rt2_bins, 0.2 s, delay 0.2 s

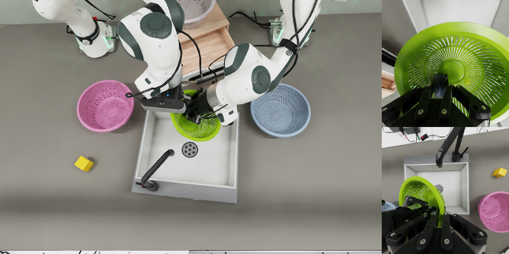R 516 -59 300, 13 1 -99, -12 -99 -2, 11. L 496 -16 244, -12 -58 -81, 98 -21 0, 32. Camera 843 23 1026, -34 -3 -94, 1 100 -4

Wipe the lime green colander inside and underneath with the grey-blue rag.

0 128 128 128 128 128 128 255 144 127 129 127 115 140 255
